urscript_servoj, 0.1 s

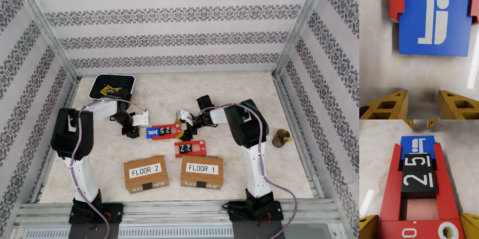R joints 22 127 71 -5 -58 -55, 364 -11 17, -6 88 -47, 100 7 0, 70. L joints -13 114 75 -46 18 70, 357 179 18, 2 -30 -95, -99 -12 1, 25. Camera -167 -41 893, 56 2 -83, -1 -100 -3
servoj([0.3790, 2.2123, 1.2468, -0.0894, -1.0044, -0.9673]) # right
rq_move(63) # right
servoj([-0.2230, 1.9841, 1.3127, -0.8073, 0.3075, 1.2300]) # left
rq_move(187) # left

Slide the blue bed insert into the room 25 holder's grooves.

rq_move(94) # right
servoj([-0.2232, 1.9583, 1.2683, -0.7647, 0.3783, 1.2571]) # left
rq_move(189) # left
